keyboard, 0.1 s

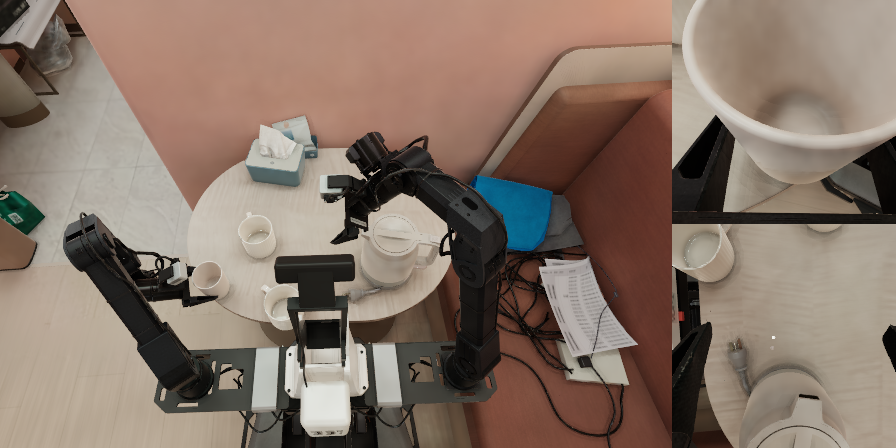R 3 695 435, -59 81 4, 1 -4 100, 100. L -325 922 372, 88 39 26, 28 2 -96, 71. Camera 963, 0 86 52, 100 0 0

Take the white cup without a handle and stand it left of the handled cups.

L> f1 x13
